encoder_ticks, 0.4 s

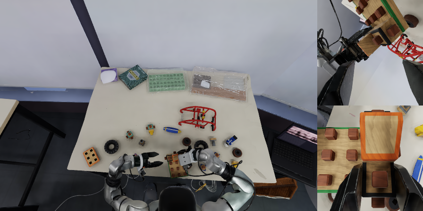R joints -63 -66 49 -27 30 29 51, 257 -40 127, 12 64 -76, 91 23 33, 31. L joints -26 49 14 -24 102 -81 32, 232 68 164, 21 -92 -34, 75 37 -54, 57. Camera 71 60 1021, 48 2 -88, 4 -100 0
1334,1292,2603,1743,2386,2382,2632,31,1748,2603,2210,1771,3211,1128,2416,57

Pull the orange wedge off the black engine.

1334,1292,2603,1743,2386,2382,2632,17,1498,2705,2051,1638,3068,1098,2168,56
